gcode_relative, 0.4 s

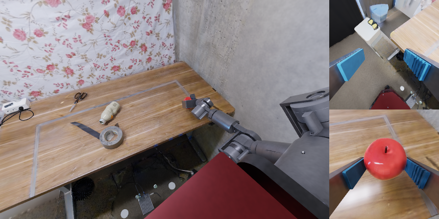R 519 -625 89, 63 -32 -71, -45 -89 0, 69. L 477 456 158, 49 39 -78, 62 -79 0, 73. Base. Head -38 48. Camera 44 -49 827, 53 -41 -74, -61 -79 0

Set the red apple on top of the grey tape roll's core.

T1 G91 G1 X-6.7 Y2.8 Z41.5 A0.0 B-0.1 C0.0 S52.1
T2 G91 G1 X0.0 Y0.0 Z0.0 A0.0 B0.0 C0.0 S73.9
